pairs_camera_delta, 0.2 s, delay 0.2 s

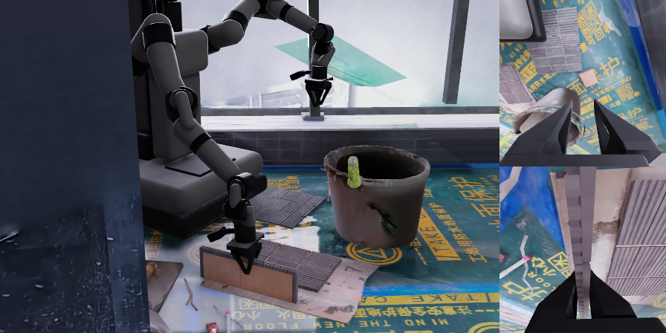R -5 278 1604, 7 95 31, 46 -31 83, 13. L 245 -229 2133, 0 94 33, 56 -28 78, 35. Camera 878, 0 -94 -34

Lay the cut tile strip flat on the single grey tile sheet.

R: position x=+0 y=-5 z=-3 rotation rx=-0.1 ry=-0.1 rz=+0.5 grip=-13 | L: position x=+0 y=+0 z=+0 grip=-1
